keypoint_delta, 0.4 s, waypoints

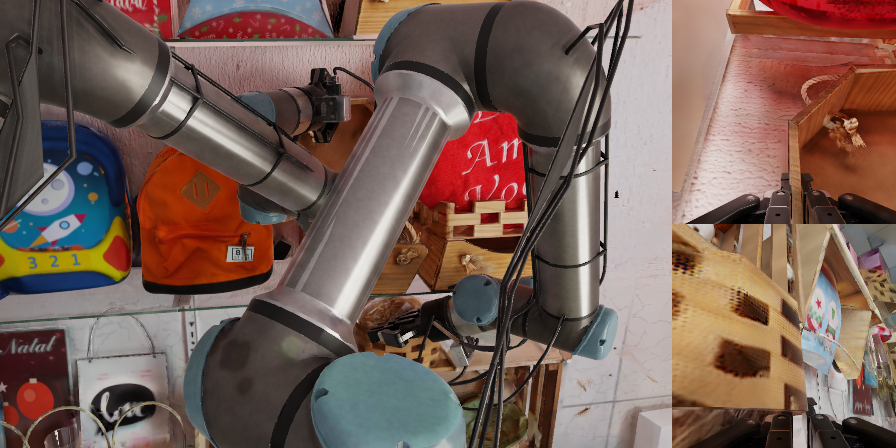R 78 533 990, -79 44 42, -47 -1 -88, 12. L 6 106 1090, 44 1 90, 5 100 -4, 10. Camera 432, 0 30 95, 100 0 0

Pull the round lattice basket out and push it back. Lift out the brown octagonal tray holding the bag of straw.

R502496481494500489505500509 L490501494502474500499494498
